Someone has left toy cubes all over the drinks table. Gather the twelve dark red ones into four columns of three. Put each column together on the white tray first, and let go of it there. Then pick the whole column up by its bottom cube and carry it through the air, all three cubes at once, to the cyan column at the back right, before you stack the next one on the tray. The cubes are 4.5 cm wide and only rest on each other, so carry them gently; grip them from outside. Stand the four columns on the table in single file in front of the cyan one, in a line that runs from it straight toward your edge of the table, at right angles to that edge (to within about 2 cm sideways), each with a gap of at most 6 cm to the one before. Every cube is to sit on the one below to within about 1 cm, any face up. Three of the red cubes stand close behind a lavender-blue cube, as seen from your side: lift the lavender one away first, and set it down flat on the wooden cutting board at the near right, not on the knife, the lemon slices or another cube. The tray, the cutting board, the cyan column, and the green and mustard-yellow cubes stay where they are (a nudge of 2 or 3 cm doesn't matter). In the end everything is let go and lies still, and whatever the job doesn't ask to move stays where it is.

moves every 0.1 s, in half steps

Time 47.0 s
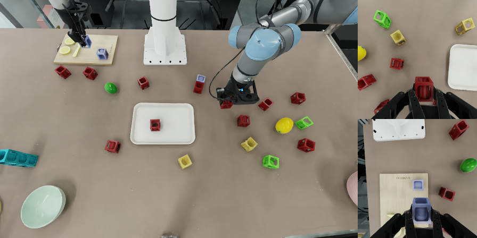C566 R377650426499600500500500400046 L556650338500600500400500492045

R489542506
R489546506
R487548506
R487548506
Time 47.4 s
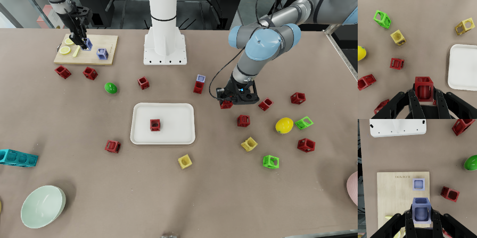C566 R376655426499600500500500400046 L556650338500600500400500492045

R487548506
R487548506
R487548506
R487548506
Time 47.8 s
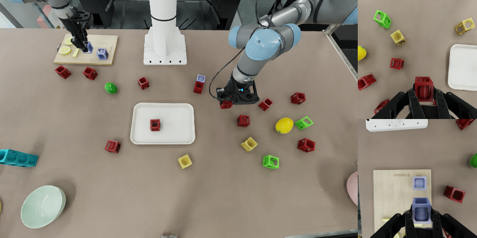C566 R374660427499600500500500400046 L556650338500600500400500492045

R487548508
R489548508
R489548506
R493544505
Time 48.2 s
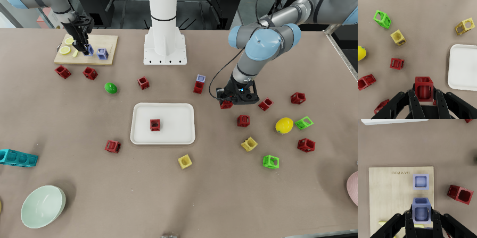C566 R373666428499600500500500400046 L556650338500600500400500492045

R495540503
R498532502
R498526500
R500518500
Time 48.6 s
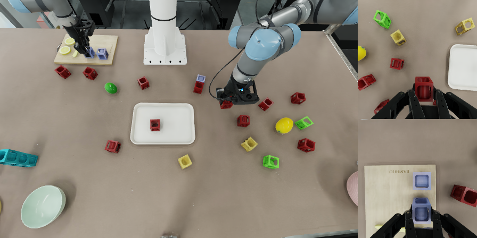C566 R372669428499600500500500400046 L556650338500600500400500492045

R500514500
R500510500500502500516
R500506500500502500516
R500504500500502500516
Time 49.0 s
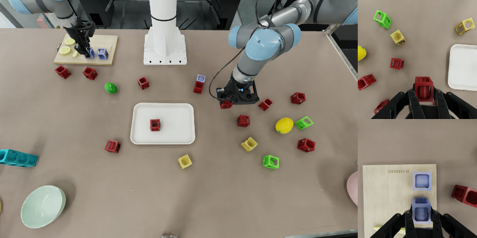C566 R372671428499600500500500400046 L556650338500600500400500492045

R502502500500502500516
R502502500500500500515
hold
hold
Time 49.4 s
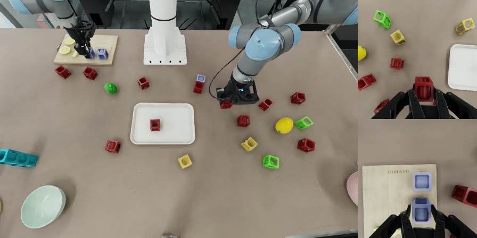C566 R372671428499600500499500400061 L556650338500600500400500492045

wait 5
R500488500
R500476500
R500466500500500500510
R498458500500500500510
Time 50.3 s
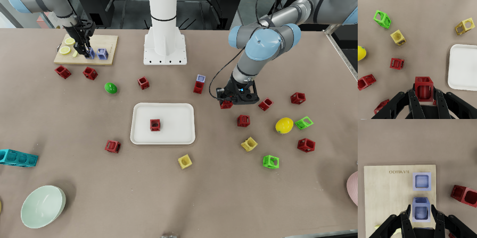C566 R372669428499600500500500400061 L556650338500600500400500492045

R498454500500500500510
R498452500500500500510
R500452500
R500452500
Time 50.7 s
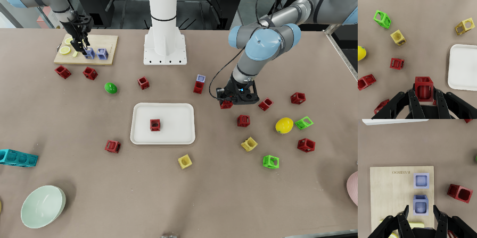C566 R372664428499600500500500400072 L556650338500600500400500492045

R503456492
R504458484
R506462477
R506462471
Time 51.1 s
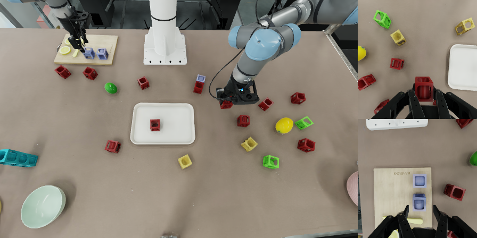C566 R373659427499600500500500400072 L556650338500600500400500492045

R507464467
R507464467
R504472474
R503480482
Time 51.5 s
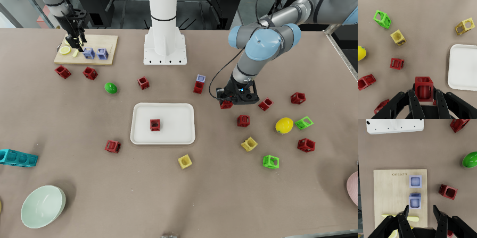C566 R374655423499600500500500400072 L556650338500600500400500492045

R502488490
R501494494
R500496498
hold
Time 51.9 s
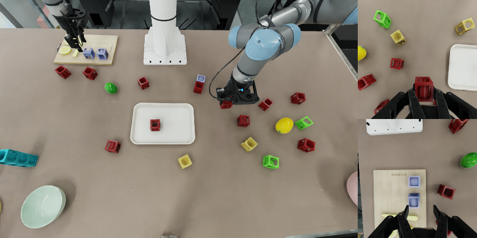C566 R374654422499600500500500400072 L556650338500600500400500492045

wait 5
R502508490500506500500
R505524466500518500500
R513542429500534502500
R525556387500548502500
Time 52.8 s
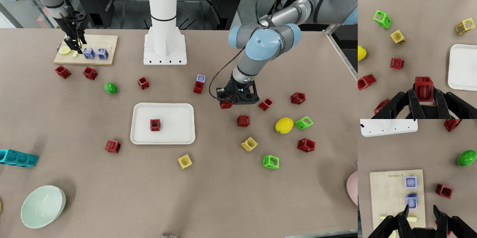C566 R374656418499600500493500400072 L556650338500600500400500492045

R537558350500558500500
R543550335500560498500
R539536350501550496500
R529522391501536496500
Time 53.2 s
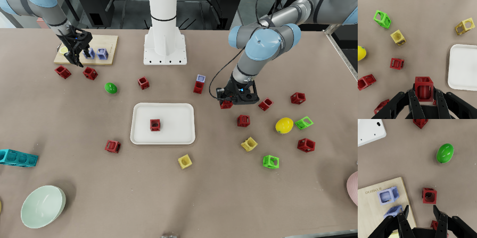C566 R378662401499600500470500404072 L556650338500600500400500492045

R519510430500522498500
R512506461500512498500
R507504481
R503502490
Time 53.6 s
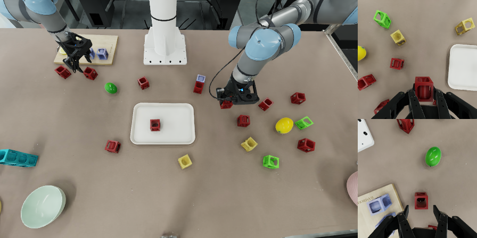C566 R380663395500600500464500407072 L556650338500600500400500492045

R503502494
hold
hold
hold
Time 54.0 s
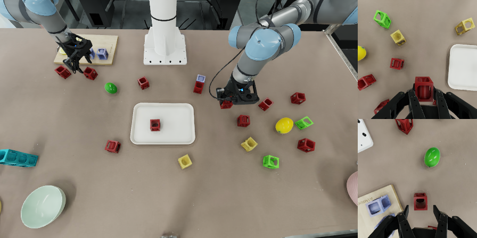C566 R380663394500600500463501407072 L556650338500600500400500492045

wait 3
L489504494
L457516479
L407532460
L348546438500502500490
L289554423
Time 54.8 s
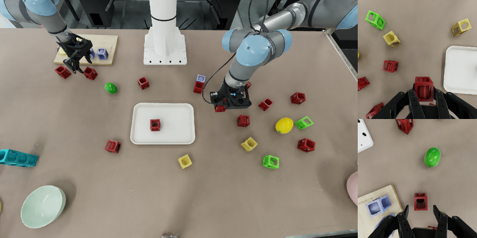C566 R380663394500600500463500407072 L547653334500600500400500492045

L237552418500504500490
L283538437
L258526443
L242512455500504500490
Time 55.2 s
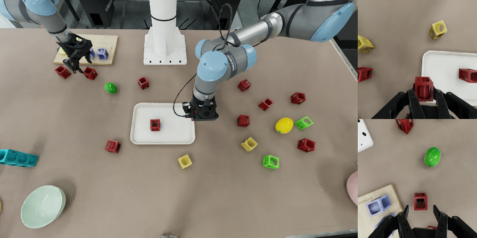C566 R380663394500600500463500407072 L519658325500600500400500493045

L292506468
L277494476
L282486485
L293480493
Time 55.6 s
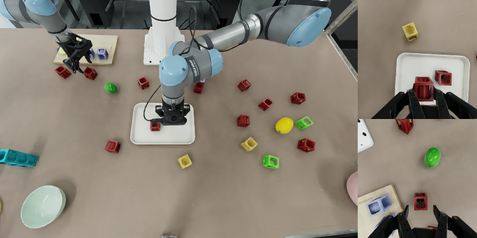C566 R380663394500600500463500407072 L492658321500600500400501494045

L329478496
L383482500
L429488503
L461494504
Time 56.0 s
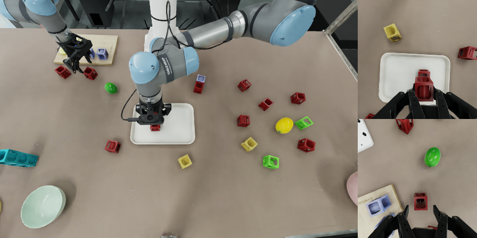C566 R380663394500600500463500407072 L476656321501600500400501494045

L479498503
L488500502
L493500503
hold
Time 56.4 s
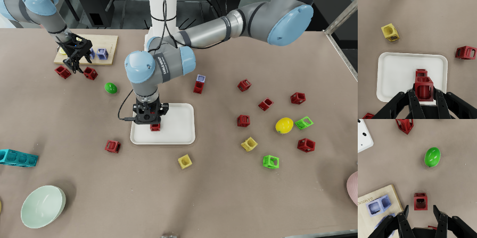C566 R380663394500600500463500407072 L474656321500600500400500495045

hold
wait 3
R500512500 L503504494500502500490
R500522500 L503512490
R500532500500498500500 L504516486
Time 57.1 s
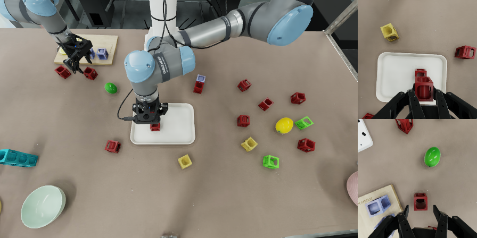C566 R380664394500600500463501407072 L474656321500600500400500495045

R500540502 L505520483
R500544502 L503520480
R500546502500496500500 L501518480
R500546500 L500520484
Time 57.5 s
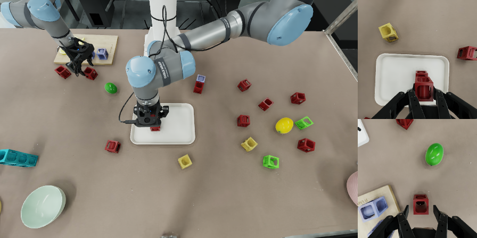C566 R380669394500600500464501407072 L474659319500600500400500495045

R500546500 L500522488
R500542500500498500488 L499518492
R500540502500498500488 L499516494
R500526502500500500488 L499512496
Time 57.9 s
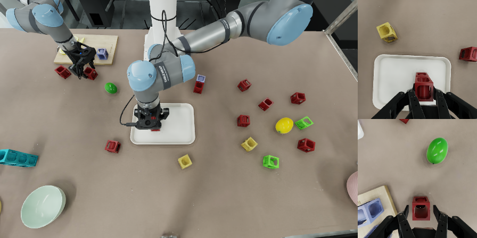C566 R380674394500600500465501406067 L475661318500600500400500495045

R500514502 L498510498
R500506502500500500460 L498506498500500500516
R500502500500500500460 L498504500500500500516
R500502500500500500460 L498502500500500500516
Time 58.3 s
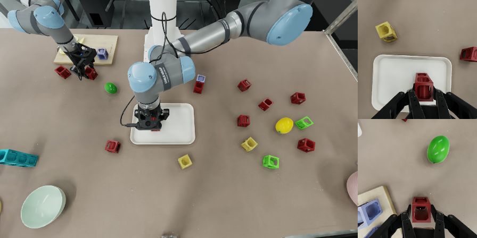C566 R380675394500600500465501406053 L475662318500600500400500495045

R500502500500500500460 L498500500500500500516
R500502500500500500460 L498500500500500500516
R500502500500500502460
R500502500500500502460
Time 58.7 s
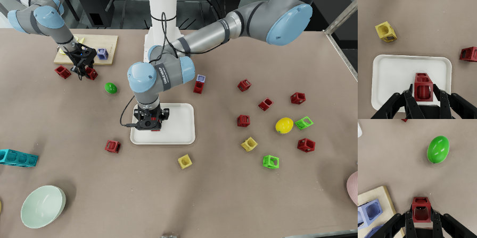C566 R380675394501600500465501406045 L474662318500600500400500495061

R500502502500500502460
hold
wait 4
R500490502 L500488500
R500478502 L500478500
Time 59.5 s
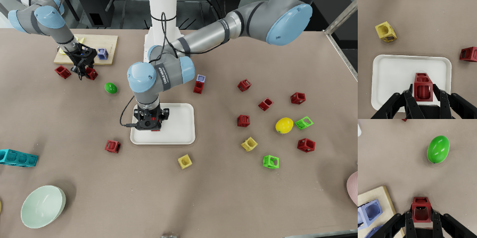C566 R380674394500600500465500406045 L474662318500600500400500495061

R500466502 L500466500500500500511
R500458500 L502458498500500500511
R498454500 L503454496500500500511
R498452500 L505452497500500500511
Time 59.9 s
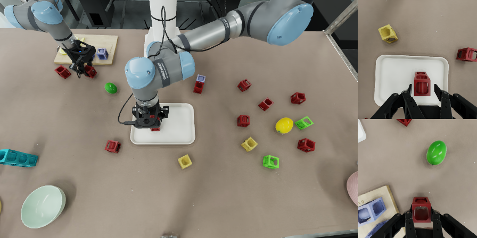C566 R381670394500600500465500406045 L474658318500600500400500495070

R498450500 L505452497500500500505
R498450500 L504452499
R503452496 L512458502
R505456495 L519462507
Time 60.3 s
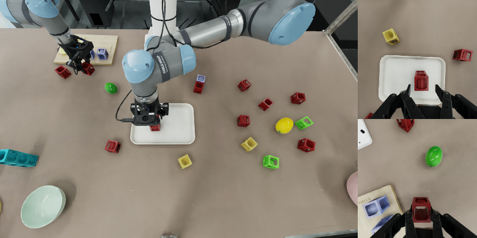C566 R381664394500600500465500406045 L474652318500600500400500496072

R512460488 L527466510
R519464485 L532470513
R523466481 L536472514
R530468478 L536472514
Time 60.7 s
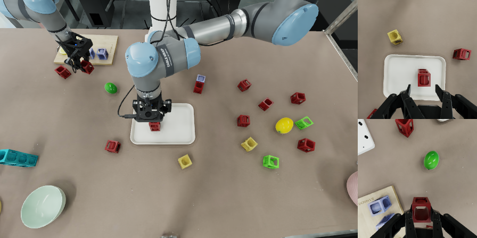C566 R382660392500600500465500406045 L477648320500600500400500496072

R532468477 L538472514
R532468477 L538472514
R532468477 L538472516
R532468477 L538472516
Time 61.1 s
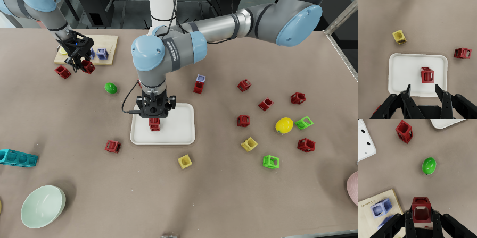C566 R386656390500600500465500406045 L481645322500600500400500496072

R532468477 L538472516
R532468477 L538472516
R532470477 L538472516
R534470477 L538472516
